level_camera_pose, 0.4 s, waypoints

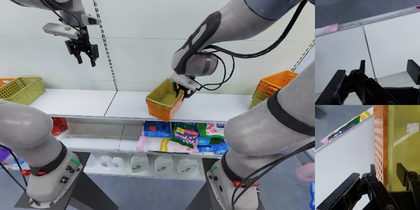R 137 496 609, -15 99 4, -84 -15 52, 40. L -344 282 605, -9 100 -1, -96 -9 26, 70. Camera 622, 0 68 74, 100 0 0
R534624402485599504416485552040 L414571401491600499404491526070

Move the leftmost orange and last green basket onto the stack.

R533625402484599504415484551000
